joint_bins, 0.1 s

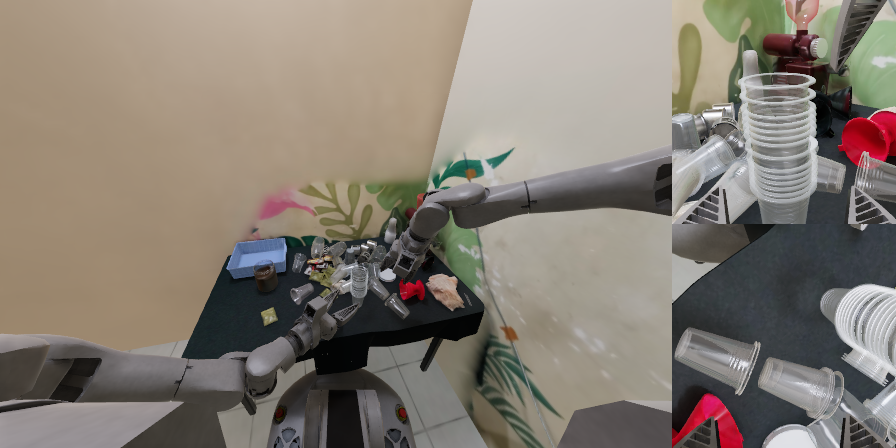R joints 41 -58 -131 -119 -14 -5 53, 389 -192 187, 31 5 -95, 48 85 21, 79. L joints 36 58 100 -109 -41 -24 31, 334 -17 120, 75 -61 -24, -64 -77 -2, 78. Base. Camera -117 25 698, 86 0 -50, 0 -100 0

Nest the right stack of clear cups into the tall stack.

128 128 128 128 128 128 128 170 128 128 128 128 128 128 128 170 128 128 128
